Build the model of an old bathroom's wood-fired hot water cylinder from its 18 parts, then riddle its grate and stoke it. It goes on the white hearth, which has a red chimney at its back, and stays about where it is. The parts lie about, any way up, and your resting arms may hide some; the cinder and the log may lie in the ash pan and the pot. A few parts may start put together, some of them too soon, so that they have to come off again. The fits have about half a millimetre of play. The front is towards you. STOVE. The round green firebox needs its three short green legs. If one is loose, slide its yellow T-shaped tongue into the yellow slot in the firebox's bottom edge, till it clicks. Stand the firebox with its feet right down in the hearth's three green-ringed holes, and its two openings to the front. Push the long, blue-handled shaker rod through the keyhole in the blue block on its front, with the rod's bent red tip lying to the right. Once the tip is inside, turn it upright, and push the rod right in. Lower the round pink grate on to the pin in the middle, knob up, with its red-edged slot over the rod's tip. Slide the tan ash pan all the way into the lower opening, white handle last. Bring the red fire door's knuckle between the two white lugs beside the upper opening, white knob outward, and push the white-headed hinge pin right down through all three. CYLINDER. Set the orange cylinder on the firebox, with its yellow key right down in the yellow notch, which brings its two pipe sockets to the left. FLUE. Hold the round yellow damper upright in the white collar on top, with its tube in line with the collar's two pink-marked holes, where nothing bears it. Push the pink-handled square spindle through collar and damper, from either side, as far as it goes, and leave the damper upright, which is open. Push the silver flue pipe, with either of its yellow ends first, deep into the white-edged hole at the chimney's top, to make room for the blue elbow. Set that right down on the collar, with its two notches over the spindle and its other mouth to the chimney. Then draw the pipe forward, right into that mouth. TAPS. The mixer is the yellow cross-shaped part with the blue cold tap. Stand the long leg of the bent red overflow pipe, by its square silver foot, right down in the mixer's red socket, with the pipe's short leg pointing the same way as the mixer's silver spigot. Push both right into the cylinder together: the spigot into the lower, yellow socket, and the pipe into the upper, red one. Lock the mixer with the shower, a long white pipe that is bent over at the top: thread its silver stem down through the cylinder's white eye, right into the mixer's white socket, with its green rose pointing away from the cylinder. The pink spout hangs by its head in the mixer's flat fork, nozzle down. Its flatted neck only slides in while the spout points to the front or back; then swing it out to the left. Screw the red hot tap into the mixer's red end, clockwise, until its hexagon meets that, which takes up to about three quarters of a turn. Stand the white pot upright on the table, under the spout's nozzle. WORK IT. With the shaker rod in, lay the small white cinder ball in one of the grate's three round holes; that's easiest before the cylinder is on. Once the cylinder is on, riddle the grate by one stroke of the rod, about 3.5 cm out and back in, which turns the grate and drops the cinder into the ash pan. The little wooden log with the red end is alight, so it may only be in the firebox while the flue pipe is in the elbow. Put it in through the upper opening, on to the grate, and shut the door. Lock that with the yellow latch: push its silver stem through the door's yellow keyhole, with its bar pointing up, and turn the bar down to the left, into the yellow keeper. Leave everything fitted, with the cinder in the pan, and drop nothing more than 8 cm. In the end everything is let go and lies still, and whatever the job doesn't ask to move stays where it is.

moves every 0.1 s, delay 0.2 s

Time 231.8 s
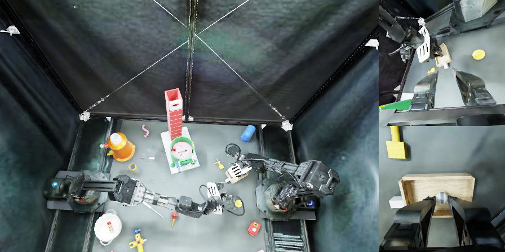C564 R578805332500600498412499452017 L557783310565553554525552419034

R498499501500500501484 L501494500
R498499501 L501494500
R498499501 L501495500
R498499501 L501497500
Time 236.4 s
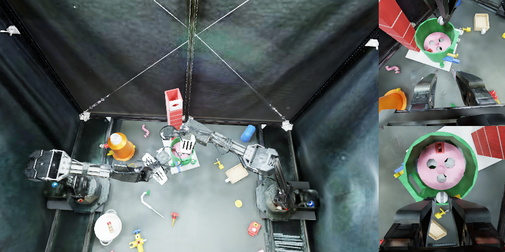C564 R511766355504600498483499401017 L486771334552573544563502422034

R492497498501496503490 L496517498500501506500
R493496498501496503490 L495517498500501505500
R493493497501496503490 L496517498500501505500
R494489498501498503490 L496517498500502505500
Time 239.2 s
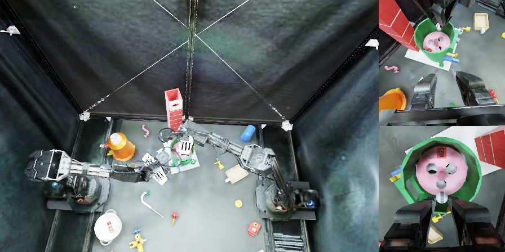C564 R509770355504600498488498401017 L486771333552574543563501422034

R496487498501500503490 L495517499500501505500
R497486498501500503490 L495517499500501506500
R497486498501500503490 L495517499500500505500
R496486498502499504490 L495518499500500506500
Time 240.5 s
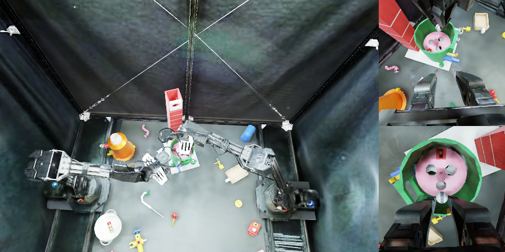C564 R509772356503600498488499401017 L486771333552574543563501422034

R497500495501499504490 L495517498500501505500
R497498495501500504490 L495517499500500506500
R497495495501500504490 L495517499500500506500
R496490496502499504490 L495518499500501506500
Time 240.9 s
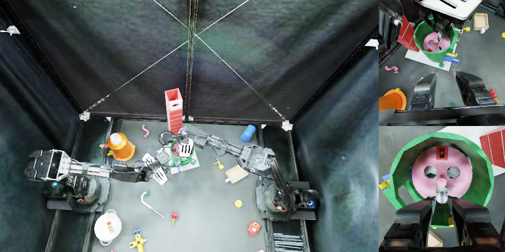C564 R509778355504600498489499401017 L486771333552574543563501422034

R496489496502499504490 L496517498500501505500
R496490496501500504490 L496517498500501505500
R496490497501500504490 L496517498500501505500
R496489498501500503490 L496517498500501505500
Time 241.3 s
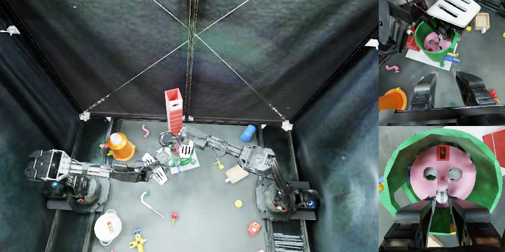C564 R509781355503600498489499401017 L486771334552574543563502422034

R496488499501500503490 L496517498500501505500
R496488499501500503490 L496517498500501505500
R496488499501500503490 L495518498499501505500
R496488499501500503490 L496518498499501505500
R496488499501500503490 L495517498500501505500
R496488499501500503490 L494518498500501506500
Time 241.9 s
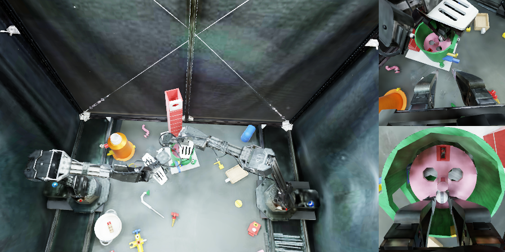C564 R509782355503600498489499401017 L486771334552574543563501422034

R497488499501500503490 L495517499500501506500
R496488499501500503490 L495517499500500506500
R496488499501500503490 L495518499500501505500
R496488498501499503490 L496518498500501505500
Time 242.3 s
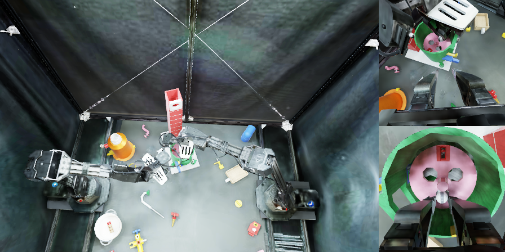C564 R509782355503600498489499401017 L486771334552574543563501422034

R496488499501500503490 L496517498500501505500
R496488499501500503490 L495517498500501506500
R496488499501500503490 L495518498500501506500
R496488498501499503490 L495518498500501506500
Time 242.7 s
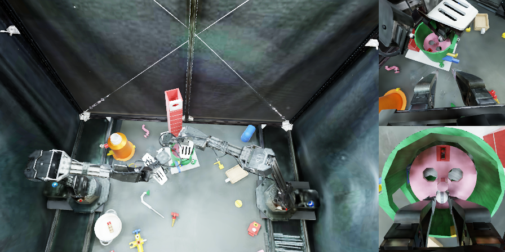C564 R509782355503600498489499401017 L486771334552574543563501422034

R496488499501500503490 L495518498500501505500
R496488499501500503490 L495518498500501505500
R496488499501500503514 L496517498500501505500
R496488499501500503510 L495518498500501506500
R496488499501500503507 L495518497500501506500
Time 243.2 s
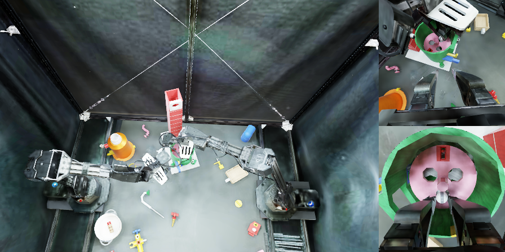C564 R509782355503600498489499401018 L486771334552573543563501422034

R496488499501500503500 L495517498500501506500
R496488499501500503500 L495518498500501506500
R496488499501500503500 L496518498500501505500
R496488499501500503500 L496518498500502505500
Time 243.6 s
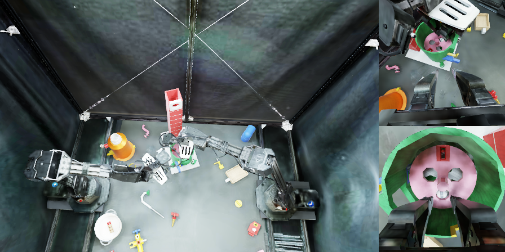C564 R509782355503600498489499401026 L486771334552574544563501423034

R496488499501500503500 L496517497500502505500
R496488499501500503500 L495518498500501506500
R496488499501500503500 L495518498500501506500
R496488499501500503500 L495518498500501506500
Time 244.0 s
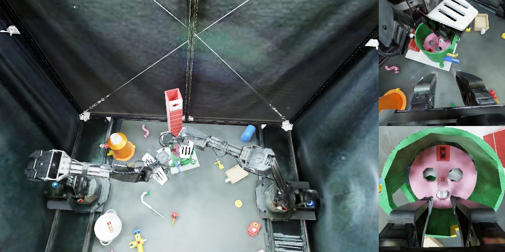C564 R509782355503600498489499401026 L486771334552573543563501422034

R497490499 L495518498500501506500
R497491499 L495518498500501506500
R497492499 L496517498500501505500
R497493499 L496518497500502506500
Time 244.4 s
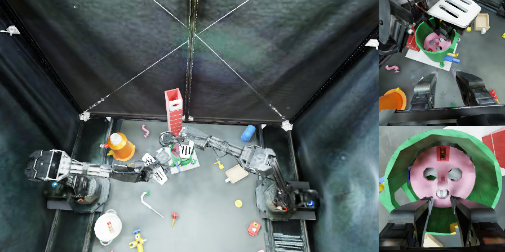C564 R509781355502600499489499401026 L486771334552574544563501423034

R497493499 L496517498500502505500
R497493499 L496517498500501505500
R497493499 L495518498500501506500
R497493499 L495517498500501506500
R498495499 L495518498500501506500
R499497499 L496517498500501505500
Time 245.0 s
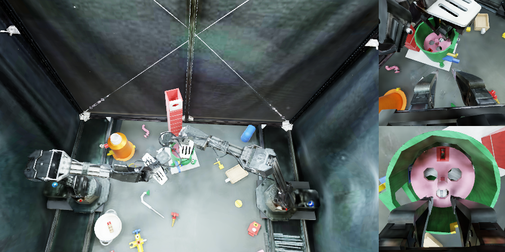C564 R509780355502600499489499401026 L486771334552574543563501422034

R500498500 L496517498500501505500
L496517498500502506500
L496518498500502506500
L496517498500501505500
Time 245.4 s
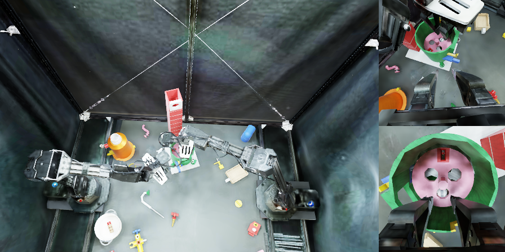C564 R509779355501600499489499401026 L486771334552574543563501422034

L496517498500501505500
L496517498500501505500
L495517498500501505500
L496517498500501505500
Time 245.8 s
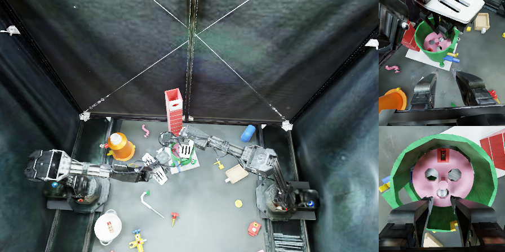C564 R508779355501600499489499401026 L486771334552574543563502422034

L496518498500501505500
L496517498500501505500
R499485500 L495517498500501505500
R498470500500500501500 L495518498500501506500
R497474501 L495518497500501506500
R499471501 L495518498500501506500
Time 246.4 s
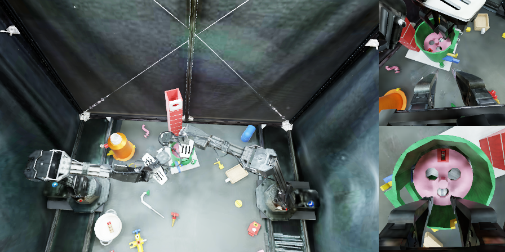C564 R508776355501600499489499401026 L486771334552573543563502422034

R499465500 L496518498500501505500
R499468500 L495518498500501505500
R503467501502500503507 L496518498500501505500
R505463501504499505507 L495518497499501506500
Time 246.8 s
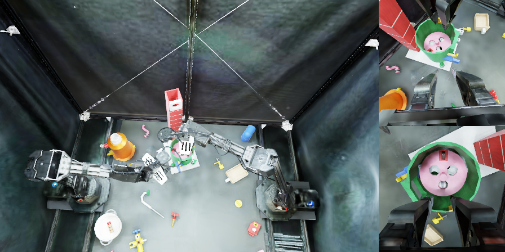C564 R508766354500600499489499401026 L486771334552573544563502422034

R507460502505499505500 L495518498499501506500
R513462501506498505500 L495518498500501506500
R520465501507498505500 L496517498500501505500
R524468499508498505500 L496517499500501505500
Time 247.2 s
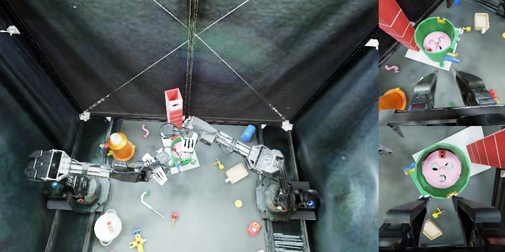C564 R510753354495600504489503401032 L486771333552574543563501422034

R530486495507497501500 L495518498500501505500
R535502492506495496500 L496517498500501505500
R535512490506494494500 L495517498500501506500
R530523488504494492500 L495518498500501506500
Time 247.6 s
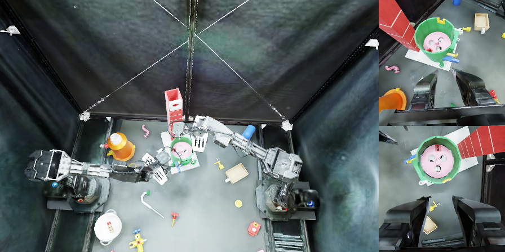C564 R519743353489599512491511401032 L486771334552574543563501422034

R525532488502494490500 L495518498500501506500
R525539488500494488500 L495518498500501505500
R518531492500495490500 L495518498500501505500
R516531490500494490500 L496517498500501505500
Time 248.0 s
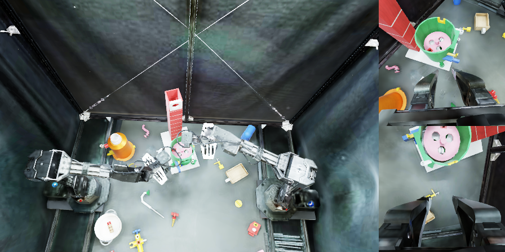C564 R530749348496599516498516401032 L486771334552574543563501422034

R517534488500493489500 L495518498500501506500
R519540486499492487500 L495518498500501506500
R515532490499494490500 L495518498500501506500
R514530490499494490500 L495517498500501506500
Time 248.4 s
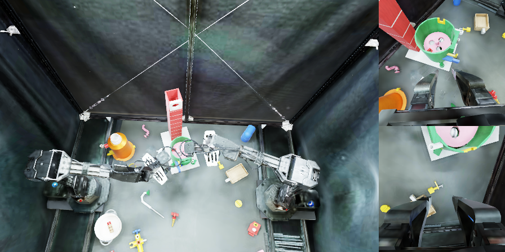C564 R535758344506599516506516401032 L486771334552574543563501422034

R515532488499494489500 L496517498500501505500
R517535486499493488500 L496517498500502505500
R517537485499492487500 L496517498500502505500
R519540485499491486500 L495517498500501505500
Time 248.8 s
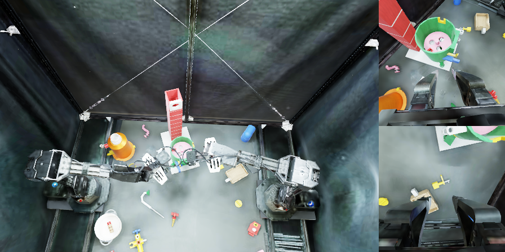C564 R540767340514598516513514402032 L486771334552574543563501422034

R521541483499490485500 L495518499500501506500
R523541481499489485500 L494519498500501506500
R517530487499492488500 L495518499500501506500
R517529487499491488500 L500508500499501505500
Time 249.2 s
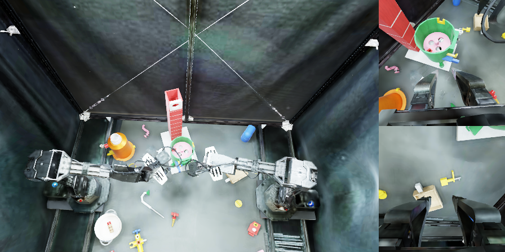C564 R546777334525595517524511404032 L486771333552573543563501422034

R521533485499490486500 L505498501498502504500
R522535482499488486500 L509492502497502502500
R523534480499487485500 L511488502497501501500
R525535480500485484500 L514486502497501501500
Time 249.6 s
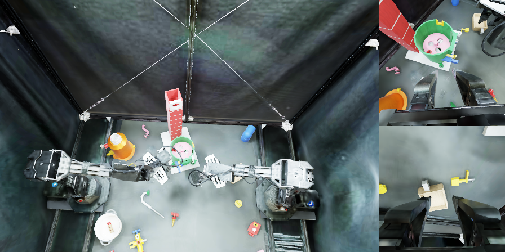C564 R551785329533592519535507406032 L487768334552574542562501421034

R522530483500487486500 L512489502497501501500
R515519490500492490500 L517489502495503502500
R509511498500497494500 L524486502493505503500
R507507502500499496500 L529486503492505503500
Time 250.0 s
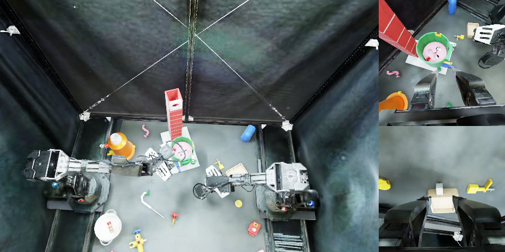C564 R556794322541588524548502412032 L492759334555574538560496420034

R507507502500500496500 L533492503491505503500
R507507502500500496500 L537497503490506503500
R507506502500500496500 L539500502489507503500
R507506501500499495500 L541506503489508503500
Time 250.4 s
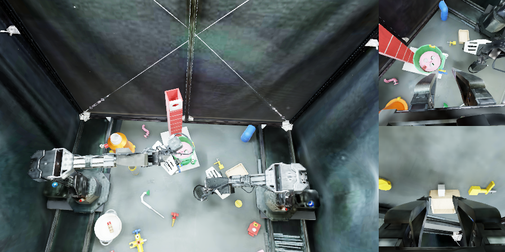C564 R556794321541588524549501413032 L501749335558576529555489417034

R507506502500499496500 L543511504488508503500
R507506501500500496500 L544514504488508503500
R507507502500500496500 L545516503488508503500
R507506502500500496500 L543518503488508503500
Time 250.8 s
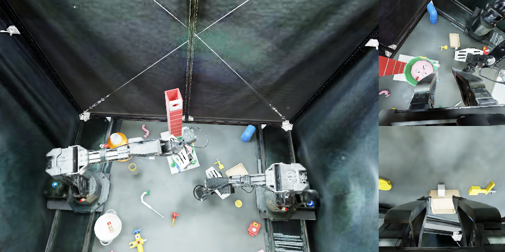C564 R556794321541588524549501413032 L515745336560579514547480414034

R507506501500499496500 L538519502489507502500
R506506502500499496500 L529519502491505502500
R507506502500500495500 L525517501493505502500
R506506502500500496500 L522517500494505502500
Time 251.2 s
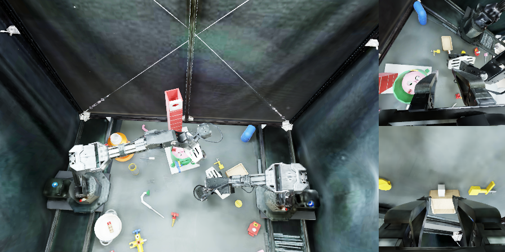C564 R556794321541588524549501413032 L528746337560580500540470414034

R507506502500500496500 L519517500495504502500
R506506502500500496500 L516516501496504502500
R506506502500500496500 L514516501496503502500
R507506502500500496500 L512517501496503503500
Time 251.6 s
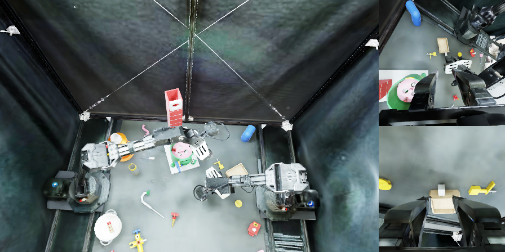C564 R556794321541588524549501413032 L534746338560580493537465414034

R506506502500499496500 L511515501497503502500
R506506502500499496500 L511515501497503502500
R506506501500500496500 L509515500498502502500
R507506502500500496500 L505515499498502502500
